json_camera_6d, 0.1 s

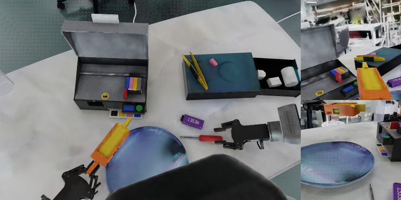R 213 111 695, -88 16 45, 5 -91 42, 34. L -140 166 553, 52 -62 59, 82 56 -13, 10. Camera 725, 0 -42 -91
{"right": {"position": [0.213, 0.111, 0.695], "rotation": [-0.468, -0.395, -0.790, 0.053, -0.905, 0.421], "gripper": 0.034}, "left": {"position": [-0.140, 0.166, 0.553], "rotation": [0.252, -0.546, -0.799, 0.817, 0.563, -0.127], "gripper": 0.010}}

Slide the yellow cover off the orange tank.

{"right": {"position": [0.201, 0.101, 0.681], "rotation": [-0.494, -0.345, -0.798, -0.007, -0.916, 0.401], "gripper": 0.036}, "left": {"position": [-0.140, 0.166, 0.553], "rotation": [0.251, -0.546, -0.799, 0.817, 0.562, -0.127], "gripper": 0.000}}
